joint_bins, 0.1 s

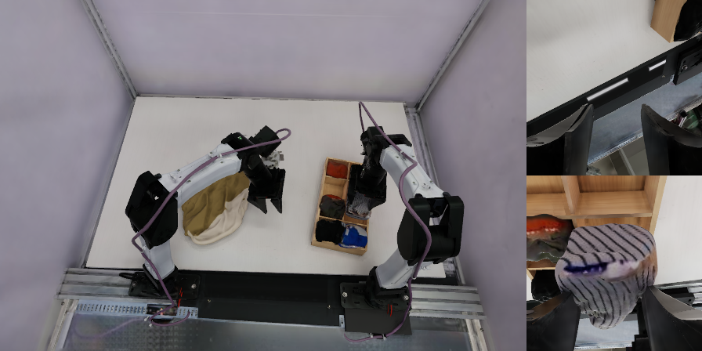R joints 6 95 73 -70 0 17, 249 -265 110, -1 0 -100, -18 -98 0, 51. L joints -42 104 88 -60 23 -36, 213 -2 145, -8 -43 -90, -13 -89 44, 40. Camera -168 7 973, 50 3 -87, 5 -100 0

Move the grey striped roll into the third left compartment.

131 136 141 123 128 131 28 128 128 128 128 128 128 118
